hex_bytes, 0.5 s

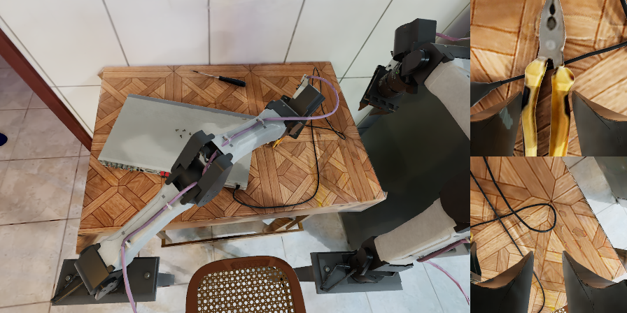R 416 506 431, 22 87 44, 90 0 -45, 30. L 222 658 468, 26 70 66, 88 10 -46, 53. Camera 681, 8 89 46, 100 -9 0

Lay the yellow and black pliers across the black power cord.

800800800800800800A7C7F47FF809800800800C46
